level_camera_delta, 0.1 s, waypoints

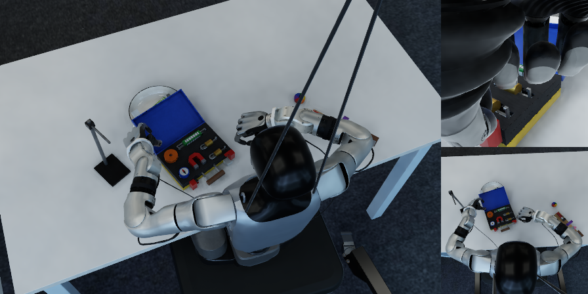R 72 1213 724, -20 84 -50, -97 -9 23, 0, tips -42 85 123, -38 98 122, -32 75 77, -47 78 73, -57 80 60. L -190 1210 744, 59 71 39, -61 7 79, 43, tips 11 69 134, 9 126 131, 14 82 77, 29 84 75, 42 84 66. Camera 1305, 0 86 51, 100 0 0

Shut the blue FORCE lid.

R513505506512498495500 L489497504503486495498i500500500l500500500
